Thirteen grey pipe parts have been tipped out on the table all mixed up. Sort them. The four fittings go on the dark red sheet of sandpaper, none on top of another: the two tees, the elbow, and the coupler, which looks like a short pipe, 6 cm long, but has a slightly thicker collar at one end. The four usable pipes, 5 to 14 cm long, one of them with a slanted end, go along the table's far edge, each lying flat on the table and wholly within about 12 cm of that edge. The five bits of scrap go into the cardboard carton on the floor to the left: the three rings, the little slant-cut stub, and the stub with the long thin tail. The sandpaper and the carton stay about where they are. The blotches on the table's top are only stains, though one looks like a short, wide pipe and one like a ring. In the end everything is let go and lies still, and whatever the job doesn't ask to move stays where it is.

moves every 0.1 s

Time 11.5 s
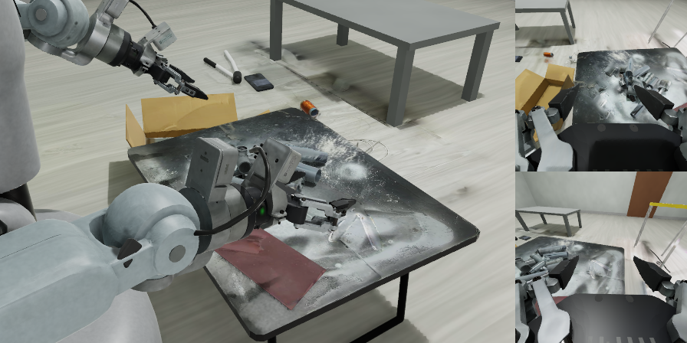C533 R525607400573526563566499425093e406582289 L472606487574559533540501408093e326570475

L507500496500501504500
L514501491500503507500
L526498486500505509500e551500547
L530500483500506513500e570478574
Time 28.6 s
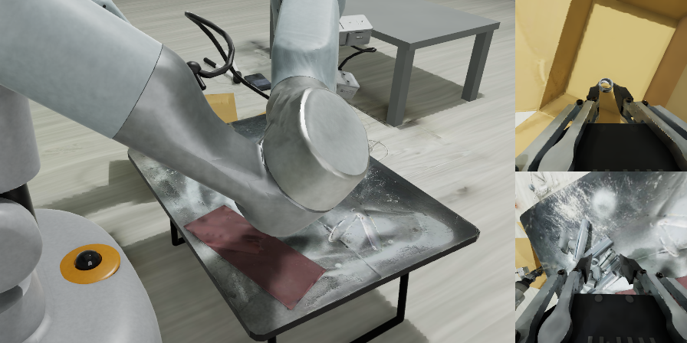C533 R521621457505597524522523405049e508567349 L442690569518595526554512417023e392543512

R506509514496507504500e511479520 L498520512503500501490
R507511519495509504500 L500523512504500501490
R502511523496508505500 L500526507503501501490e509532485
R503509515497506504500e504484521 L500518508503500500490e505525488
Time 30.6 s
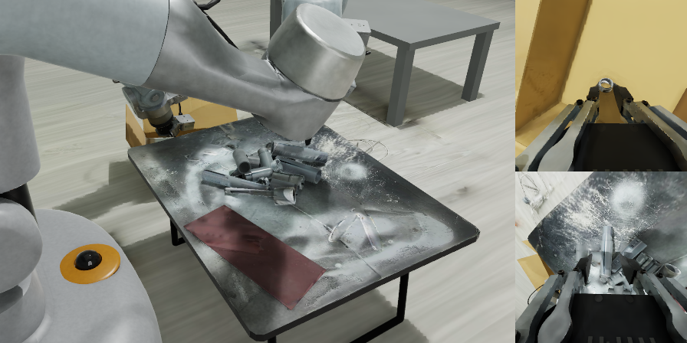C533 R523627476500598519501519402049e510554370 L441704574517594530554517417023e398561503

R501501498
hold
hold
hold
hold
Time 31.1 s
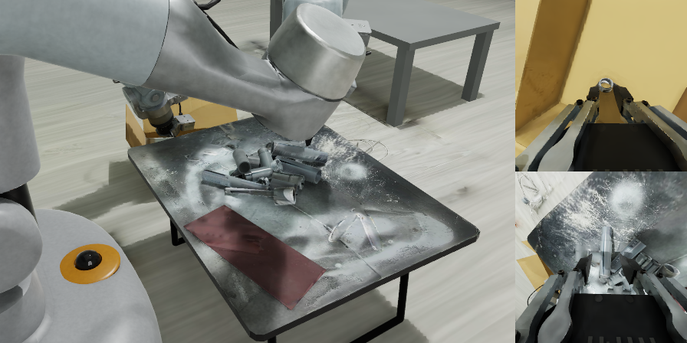C533 R523628476500598518501518402049e509554370 L441704574517594530554517417023e398561503

R500512501 L500500500500500501514
R500523503500501501500 L500499500500500501512
R498529504 L500499501501501500510
R498527505 L499500500
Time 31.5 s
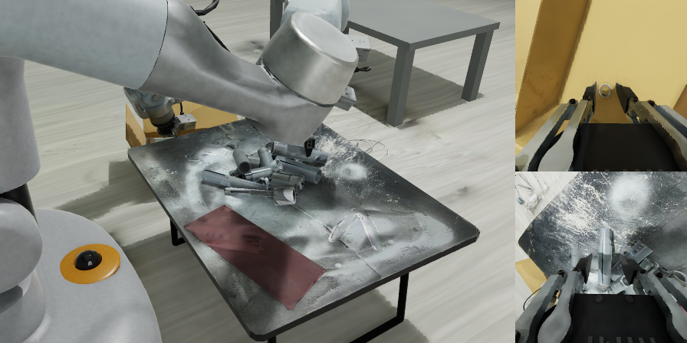C533 R523636477500598518500518402049e508556372 L442704574517594531553517417034e398559504

R498521504 L498487498
R498517504 L501473496499501501500
R499509503500500500461 L506465492497502501500
R498503502500500500461 L508467486496502502500
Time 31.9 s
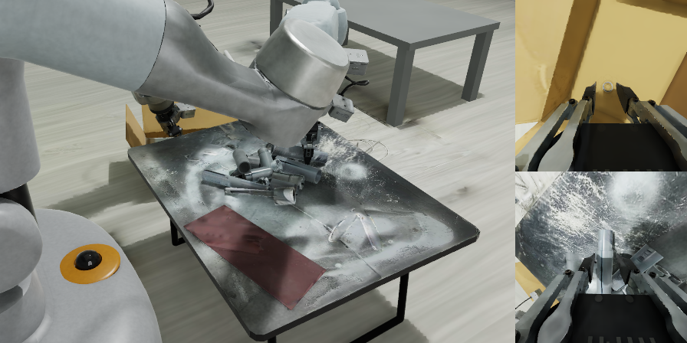C533 R523641477500598518499518402033e506558373 L442693573515594529552518416034e395548510

R498500502501499500472 L508467485496502502500
R498500502501499500484 L505480491498502501500
R498500502500500500483 L505480491498502501500e488483506
R499500501500500500483 L505474487497502502500e485478507
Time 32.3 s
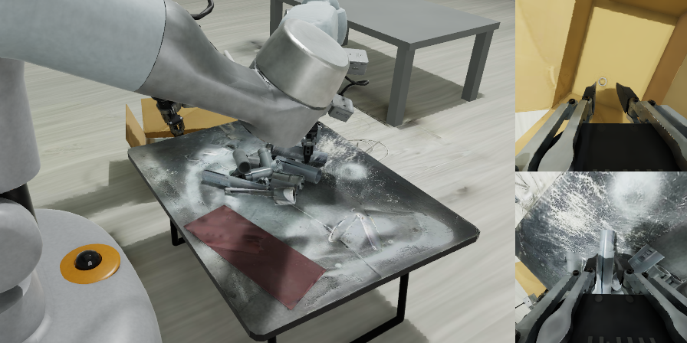C533 R523641478500598518500518402028e506558373 L443683569512596525549516415034e391538514

L512464490497502500500
L510479491
L508480490498502500500
R499500501 L506474486497502502500
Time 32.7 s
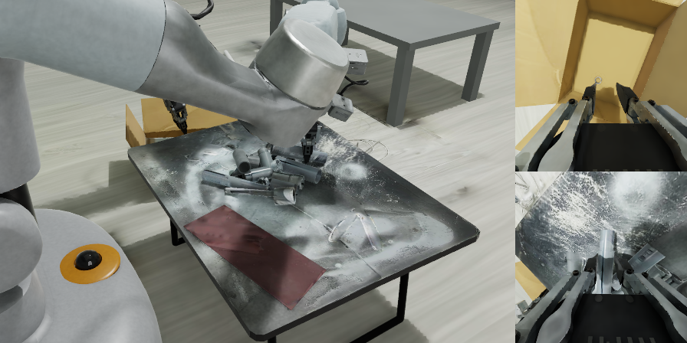C533 R523641478500598518500518402028e506558373 L447672565512597521547513413034e387530516

R500499500 L512466488498502501500
R500499500 L509480490
R500496500 L508482489498502501500
R499493501 L508475486497503502500e504478501
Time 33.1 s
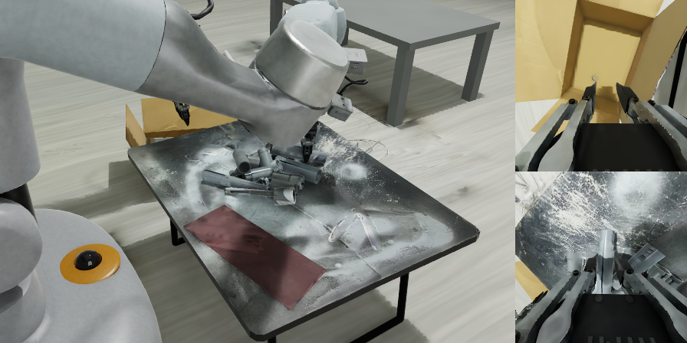C533 R523641478500598518500518402028e506558373 L450662561511598518545511412034e384523517

R500491500 L515467486497503501500e506473501
R502492500 L509481489498502501500
R503482500 L512477485497503502500
R502471500 L515464478495504503500
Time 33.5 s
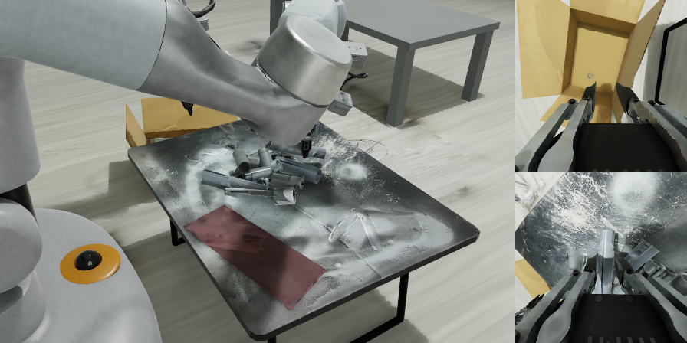C533 R522636477500598517500517402028e507556373 L454651555508599513542508410034e387514517

R503462503 L528454475496504501500e520457495
R502461502 L526457472496504502500e536446489
R502476502 L516470480497504502500
R502490502 L507483492
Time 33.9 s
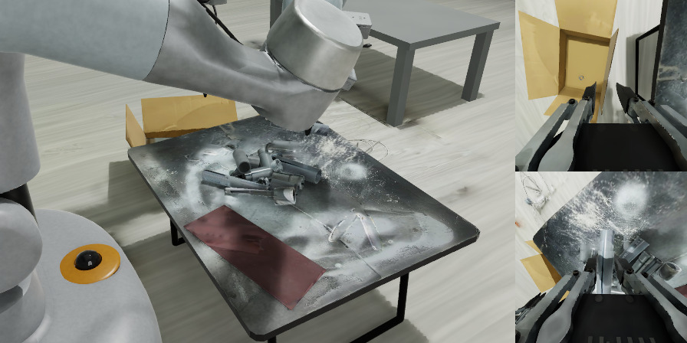C533 R523625478500598518500518402028e509552373 L464636546508599507538504408034e396499514

L500492494499501502500e514484493
L504492493e518483492
L505492496
Re503494499 L501495496
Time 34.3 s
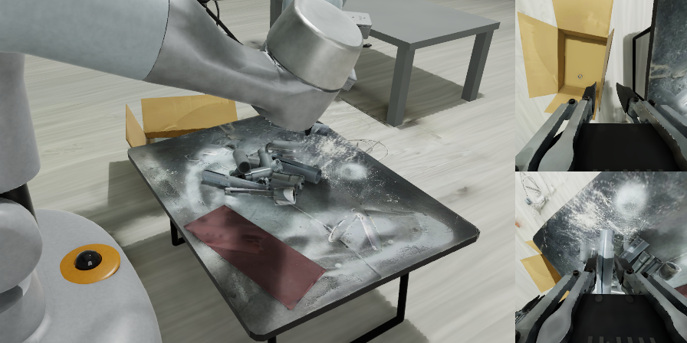C533 R522625478500598518500518402028e509552373 L466633544506600506537503407034e401494511

Re503494499 L501496496499501501500e515487492
R503499500 L502495495e520485489
L503493500
L501496500
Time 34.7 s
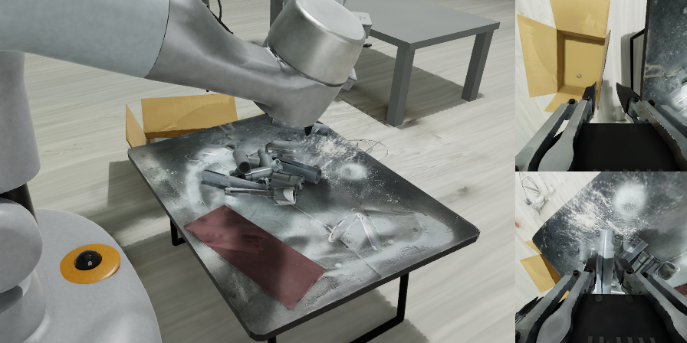C533 R523625478500598518500518402028e510551372 L467631543506600505537503407034e405490509

Le510493494
Le510494494
hold
L498501500
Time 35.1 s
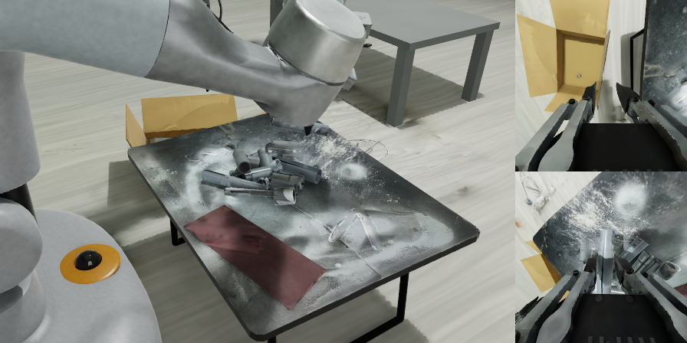C533 R523625478500598518500518402028e510551372 L467631542505600505536503407034e408488507

hold
hold
hold
hold
R497501487501502499490
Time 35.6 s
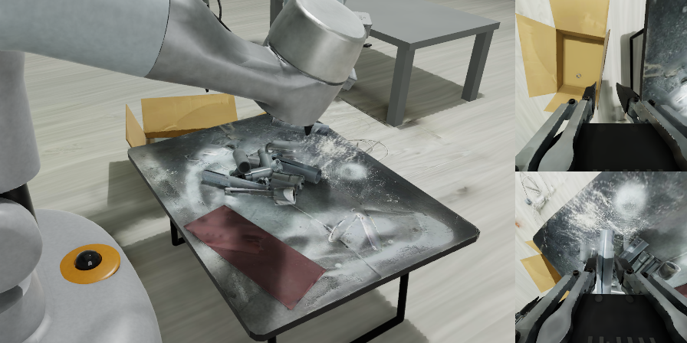C533 R523624477501598518499518402028e510551371 L467631542506600505536503407034e407488507

R494502475502503499490
R489504467502503499490
R486503467502503498490
R485501468502503498490
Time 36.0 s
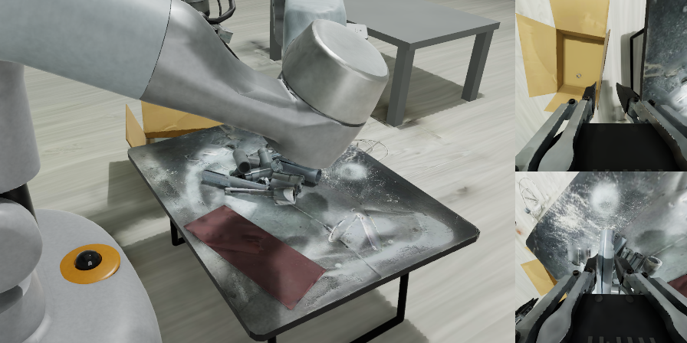C533 R521626464504598521493521402028e513555356 L467631542506600505536503407034e407488507

R485502467503503499490
R486502466503503499490
R487502466502503498490
R486501468503503498490
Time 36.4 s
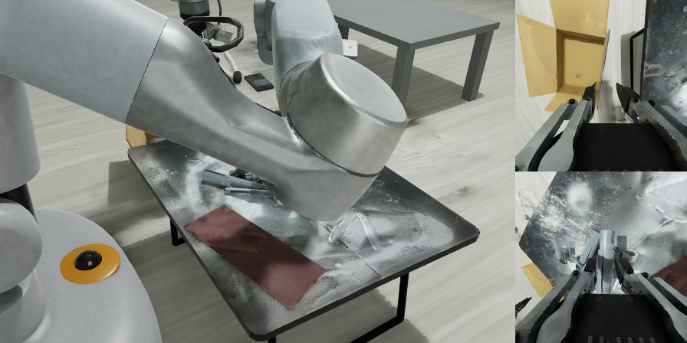C533 R517627450509597523487524404028e514557339 L467631542506600505536503407034e407488507

R486501467503503499490
R486502466503503499490
R487501468503503498490e497495461
R486502466503503499490e495493461
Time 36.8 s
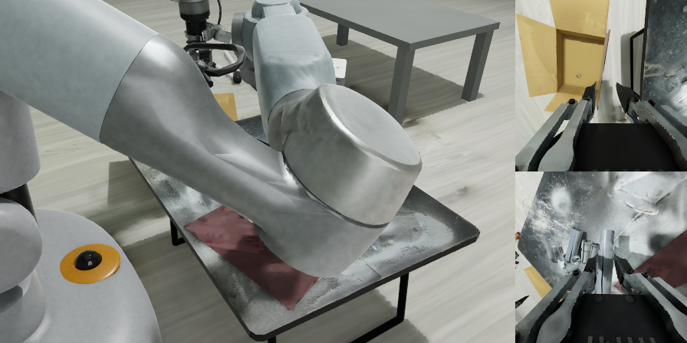C533 R513627437512595527482529406028e512557323 L467631542506600505536503407034e407488507

R487502466502503499490
R487503465502503499490
R486502466503503499490
R486503465503504499490
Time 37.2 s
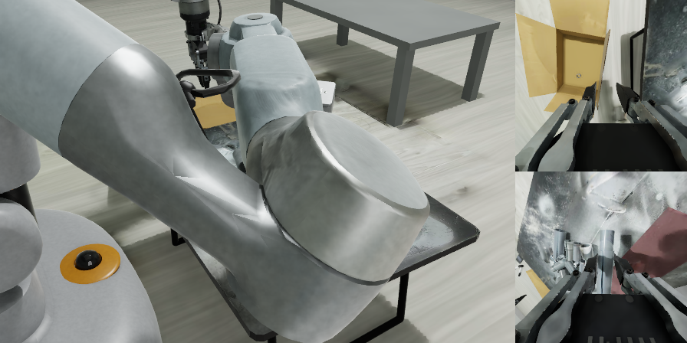C533 R510628422516594530477533408028e508554307 L467631542506600505536503407034e407488507

R486505467503504498490
R487507466503504498490
R486508466503504499490
R487517471503505499490
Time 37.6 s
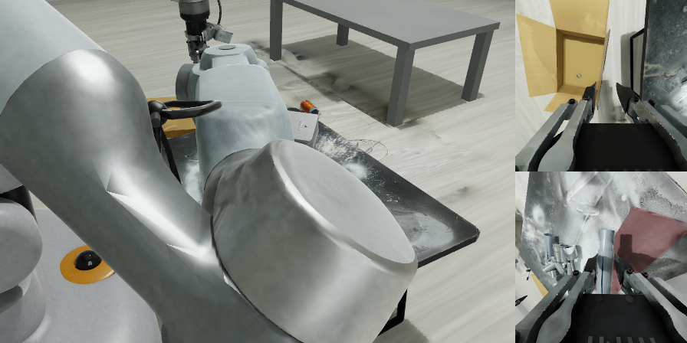C533 R507631409522592533472539412028e501551293 L467631542506600505536503407034e407488507

R488526476503504499490
R490521484
R495516492500501501490e491507493
R499514500e492511498
